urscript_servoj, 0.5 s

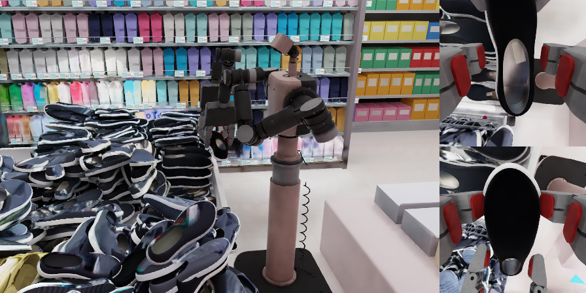R joints -9 113 -148 71 64 -111 -18, 372 -65 382, 8 15 -99, -98 -17 -11, 67. L joints -149 -105 127 -106 -57 119 -2, 355 43 397, 4 -53 -85, -100 -8 0, 95. Camera 525 1774 1015, -10 -93 -34, -99 10 0
servoj([-0.1512, 1.9667, -2.5844, 1.2370, 1.1206, -1.9312, -0.3144]) # right
rq_move(94) # right
servoj([-2.6014, -1.8408, 2.2129, -1.8486, -0.9956, 2.0813, -0.0411]) # left
rq_move(28) # left

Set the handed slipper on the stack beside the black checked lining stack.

servoj([-0.1519, 1.8853, -2.5543, 1.3147, 1.1520, -1.9794, -0.3179]) # right
rq_move(212) # right
servoj([-2.5716, -1.7772, 2.1588, -1.9396, -1.0515, 2.1381, -0.0464]) # left
rq_move(24) # left
